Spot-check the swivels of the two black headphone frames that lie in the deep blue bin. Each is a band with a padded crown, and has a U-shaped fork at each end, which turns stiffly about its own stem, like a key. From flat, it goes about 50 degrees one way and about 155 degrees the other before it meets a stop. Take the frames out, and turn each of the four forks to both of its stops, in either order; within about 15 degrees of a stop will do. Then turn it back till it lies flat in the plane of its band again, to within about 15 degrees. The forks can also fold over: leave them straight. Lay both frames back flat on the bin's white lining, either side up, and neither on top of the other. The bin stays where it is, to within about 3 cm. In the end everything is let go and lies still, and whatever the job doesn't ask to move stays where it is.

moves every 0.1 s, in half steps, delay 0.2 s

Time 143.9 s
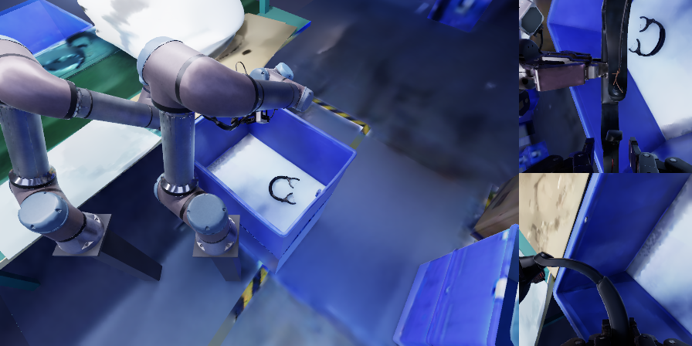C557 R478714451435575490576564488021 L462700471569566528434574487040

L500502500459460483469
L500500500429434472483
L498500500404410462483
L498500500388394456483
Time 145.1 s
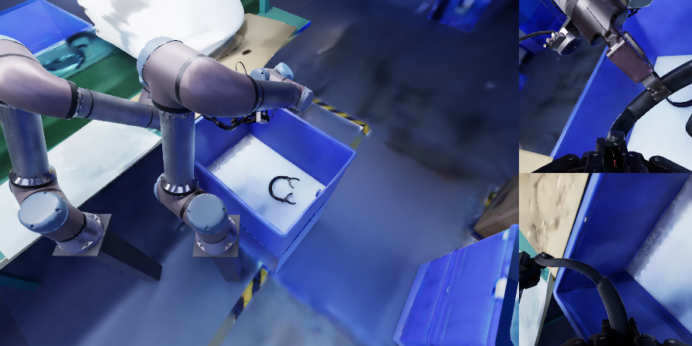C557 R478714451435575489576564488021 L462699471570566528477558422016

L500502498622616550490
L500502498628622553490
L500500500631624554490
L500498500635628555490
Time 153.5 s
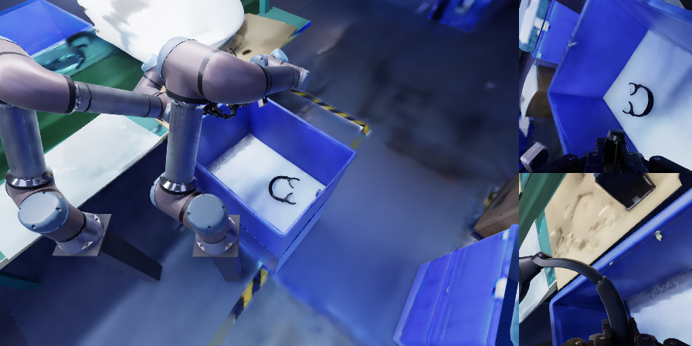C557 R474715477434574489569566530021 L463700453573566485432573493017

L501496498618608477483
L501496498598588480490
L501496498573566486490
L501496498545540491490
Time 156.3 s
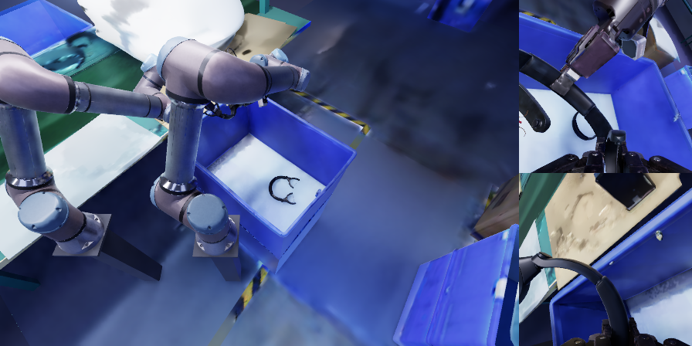C557 R474715477434574489569566530020 L463700453573567485545437438016

L501498496547544490490
L501498496590582482490
L501498496616606477490
L501498496630618474490
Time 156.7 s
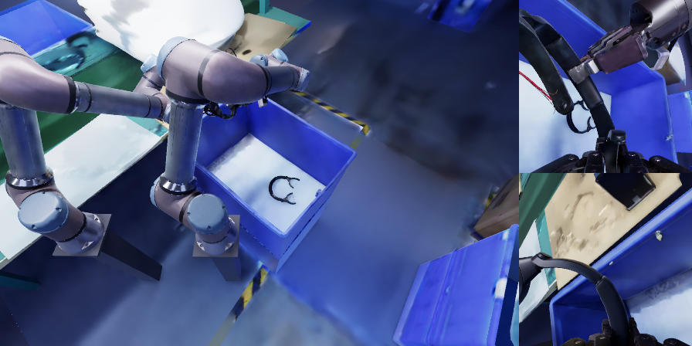C557 R474715477434574489569566530020 L463700453573566486552431450016

L501498496637624472490
L501498498641628471490
L501498498645632470490
L501498498651636469490
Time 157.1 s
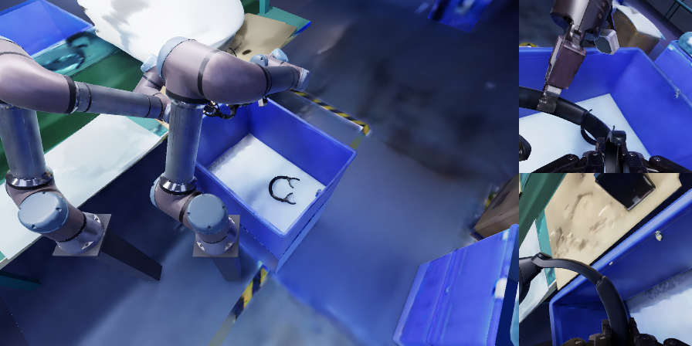C557 R474715477434574489569566531020 L463700453573567485515464408017

L501498498655642468490
L501498498659646469490
L501498498663650468490
L501498498669654466490
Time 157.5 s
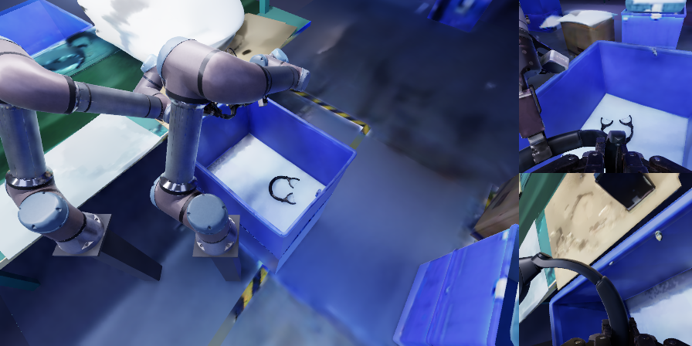C557 R474715477434574489569566531020 L463700453573566486469514406017

L501496498673658466490
L501496498639626472490
L501496498604594478490
L502496500570564485490
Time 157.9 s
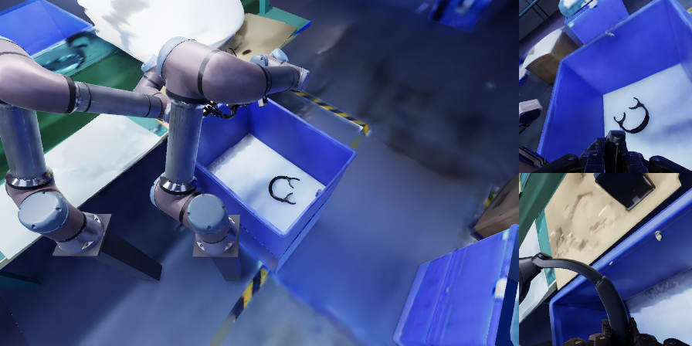C557 R474715477434574489569566531020 L463700453573567485437558448016

L502496500539534492490
L501496498516514496523
L501496498504504499523
L501496498500500500523
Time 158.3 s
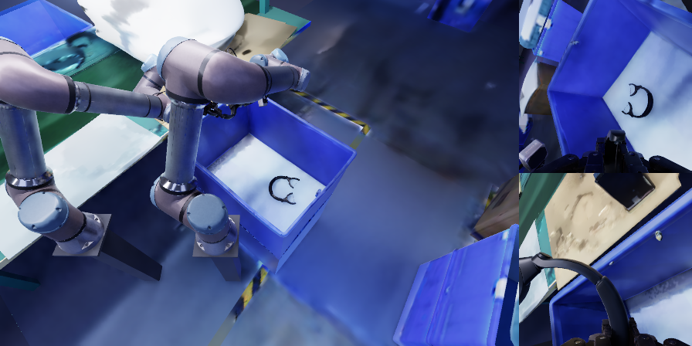C557 R474715477434574489569566530020 L463700453573567485432573491016

L501496498500500500523
L501496498500500500521
L501496498500500500506
L502496500
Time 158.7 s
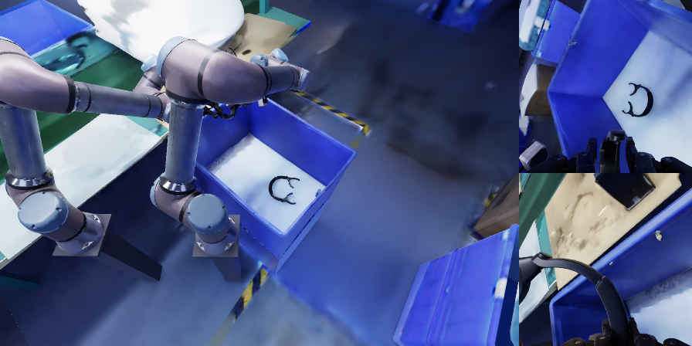C557 R474715477434574489569566530020 L463700453573567485432573492036

L502498500
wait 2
L488488503
L475476506
L439446513
L406420521
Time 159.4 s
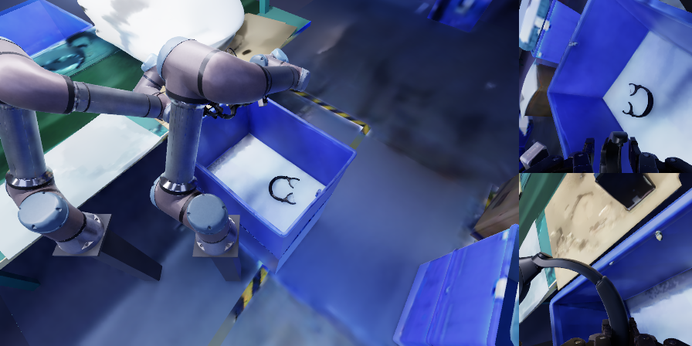C557 R474715477434574489569566530020 L463700453573567485432573492039

R510512491500502492490 L368396526506494501500
R520524483498504484490 L339380532510490500500
R544554460495508464490 L316378537516480500500
R565578445493514448490 L300380541523472501500
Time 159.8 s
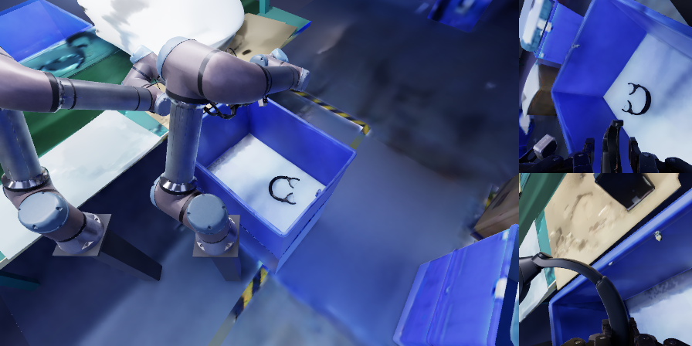C557 R474716477434575489569565530020 L454691455573567486432573492039

R587612425494520427490 L288386544530464503500
R602636413494526411490 L283392546536460503500
R609654407495532404490 L288400544536458503500
R610666405497538404490 L296406542538458503500
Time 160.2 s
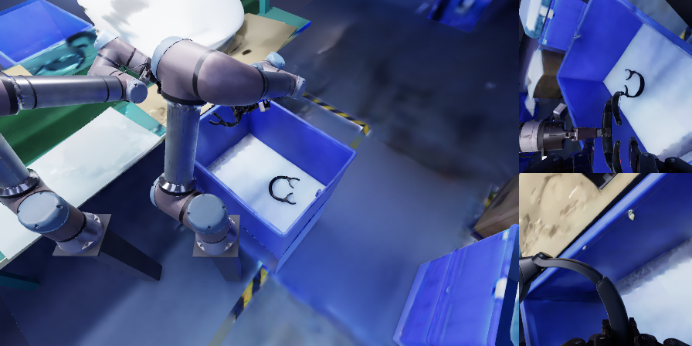C557 R481725471450586490582551526020 L431676460574567500433574492039

R607674408498542418490 L329424534532466503500
R602680411501546430490 L361440528525472502500
R588692416501548452490 L405460517516480500500
R580698423501552469490 L441478511510488500500
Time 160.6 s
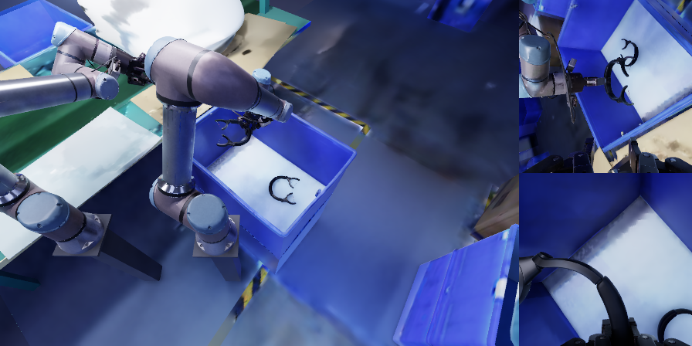C557 R494745460484599493598516512020 L407664465571567522433574492039

R566706434500552482490 L468490506506494501500
R554714443500552490490 L484496502
R539720457499542494490 L492500502
R525724469499532496490 L494502501
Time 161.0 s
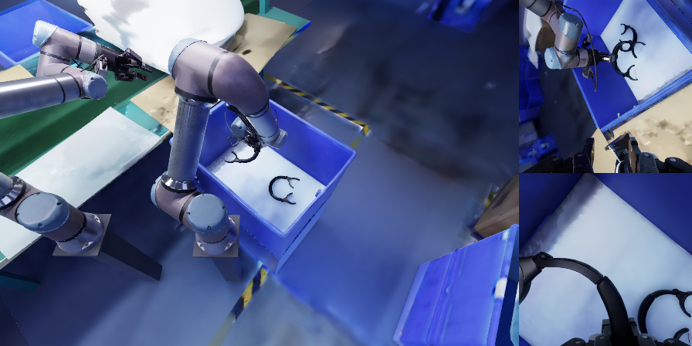C557 R504768451499600495600500492020 L399660467570565530434574492039

R516726480500520498490 L496502501
R510726489500512498490
R504706493500506500490
R501686496
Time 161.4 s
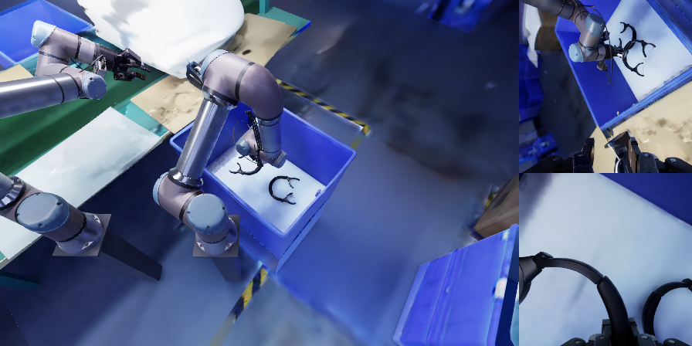C557 R508795448500600495597498477020 L398660467569565531433574492039

R501644496
R499610496
R500572498
R500544498
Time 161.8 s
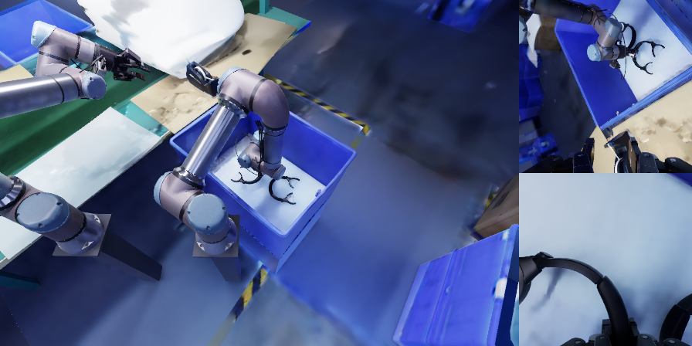C557 R509817447500600494597498476020 L398660467569565531433574492039

R500524500
R500512500
R500506500500500500520
R500504500500500500520
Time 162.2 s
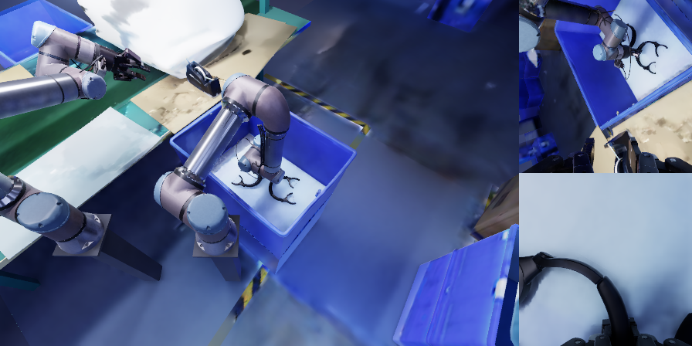C557 R509824447500600494597498476020 L398660467569565531433574492039

R500502500500500500520
R500500500500500500520
R500500500500500500519
hold
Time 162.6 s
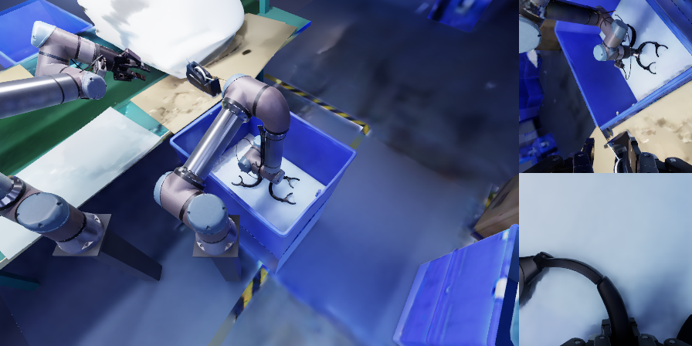C557 R509825447500600494597498476028 L398661467569565530433574492039

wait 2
R500484500
R500470500
R500432498
R501398498
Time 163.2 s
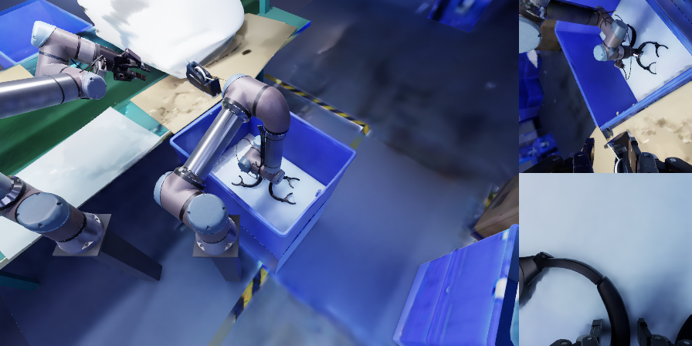C557 R509824447500600494597498476040 L398661467569565530433574492039

R518368479502500501500
R534348461505498505500
R556380435508496506500
R573416412511494510500
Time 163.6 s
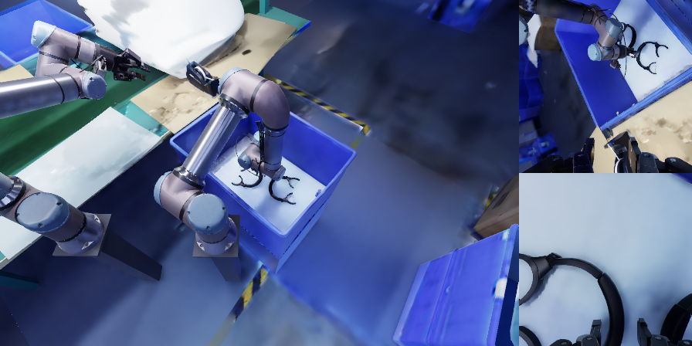C557 R509814446500600495597498476040 L398660467569565530433574492039

R570454415510494508500
R564478424510494508500
R545490448507496504500
R527496469505496503500
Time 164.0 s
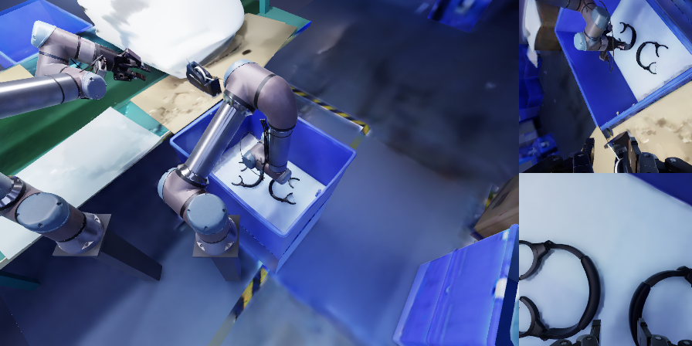C557 R517803437497600498597503477040 L398660467569565530433574492039

R517498484
R508498492
R503498497
hold
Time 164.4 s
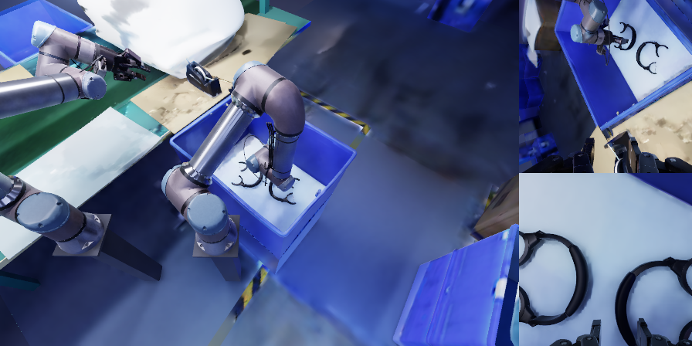C557 R521802432495600501598505479040 L398660467569565530433574492039

hold
hold
hold
hold
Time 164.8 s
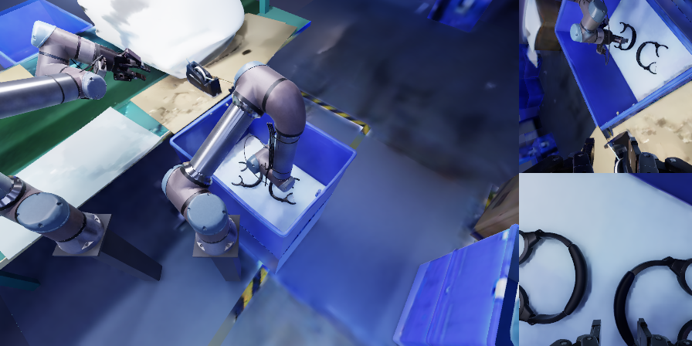C557 R521802432495600501598505480040 L398660467569565530433574492039

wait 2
R500514500
R502526501501502498500
R505562503501506498500
R507594504501508498500
R507616502501508498500
R506630501
R504614499
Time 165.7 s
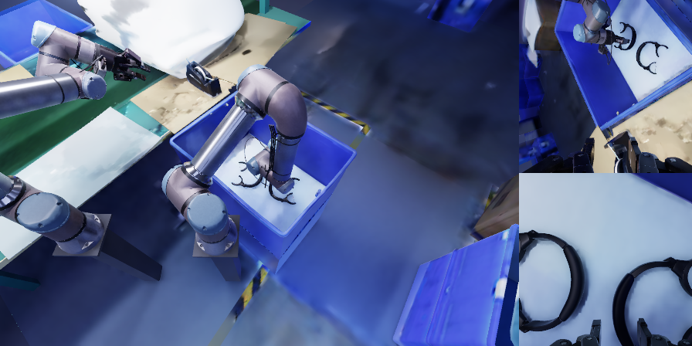C557 R522807433496600502597504478040 L398660467569565530433574492039

R501594498
R501564498
R500542498
R500524498
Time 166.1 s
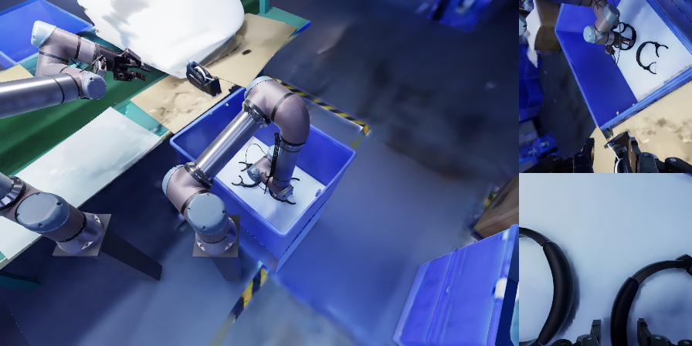C557 R522821433497600502597504476040 L398660467569565530433574492039

R500514498
R500508498500500500460
R500506498500500500460
R500504498500500500460
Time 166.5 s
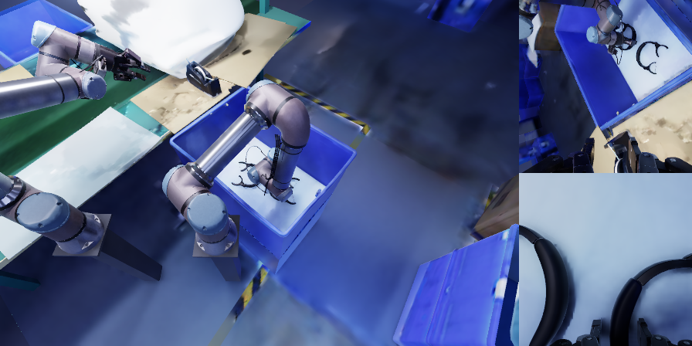C557 R522824433497600502597504476040 L398660467569565530433574492039

hold
R501502498500500500468
R501500498500500500480
R501500498500500500480
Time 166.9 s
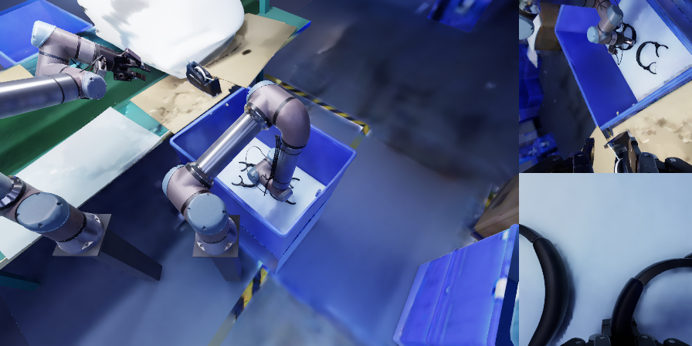C557 R522825433497600502597504476021 L398660467569565530433574492039

R501486498498500500480
R500470500
R500432500
R500396502
R493356504500526500490
R487324505499550502490
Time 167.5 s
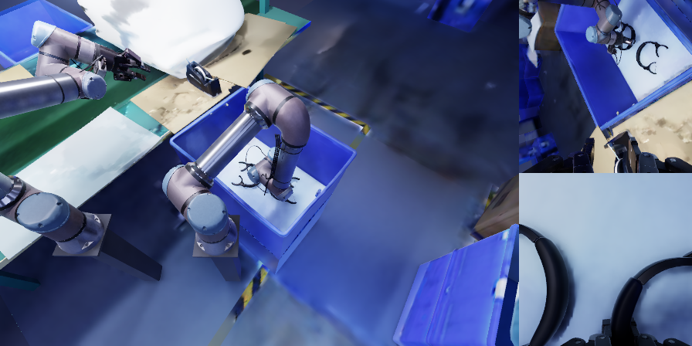C557 R522822433497600502597504476020 L398660467569565530433574492039

R479320507499582502490
R473324509497604503490
R464336511495620505490
R458344514494628508490
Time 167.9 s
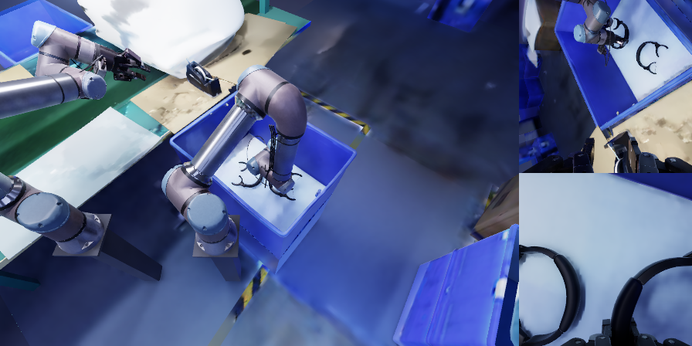C557 R522803433497600502591504459020 L398660467569565530433574492039

R451350518491632513490
R443352520490632517490
R435354522485632522490
R430356526480630528490
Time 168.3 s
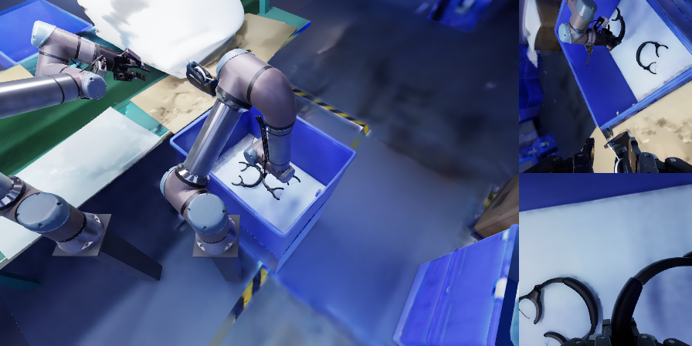C557 R517785435495600502559504419020 L398660467569565530433574492039

R424356527475630533490 L515508501
R421356530470628536490 L529516499
R417356531464626538490 L564534499
R415356531460624539490 L594552497
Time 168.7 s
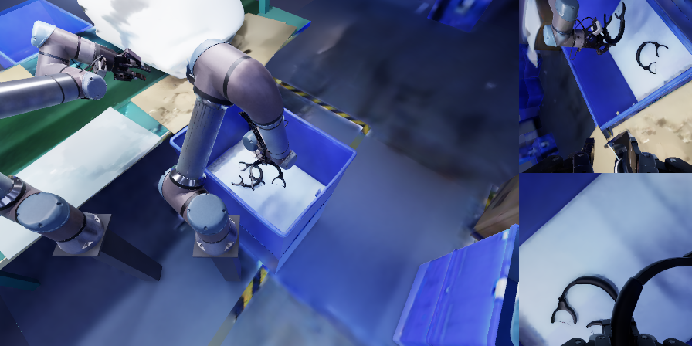C557 R511770437486599500514502401020 L398660467569565530433574492039

R415356531454622538490 L621564497
R415356531449620537490 L639574496
R415356531443618537490 L651580496
R415356531439616538490 L657582494
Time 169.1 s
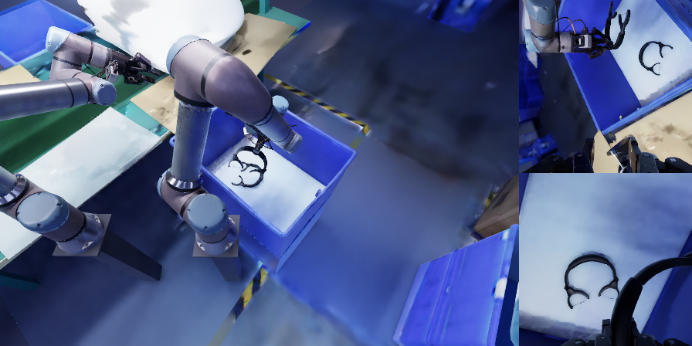C557 R500752442467594497458483411020 L408665467569565531433574492039

R415354531434612535490 L659584494
R416354533431610536490 L659584494
R419360530428602532490 L657582494
R423366529427596530490 L655580495
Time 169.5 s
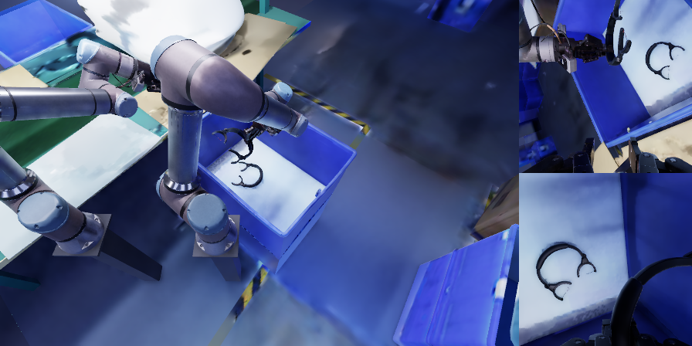C557 R490735445451587495427456447020 L426675466569565530433574492039

R436388524436578526490 L631568496
R447408519448562521490 L609556498
R462436513465540515490 L574538498
R475460508478524510490 L547524499
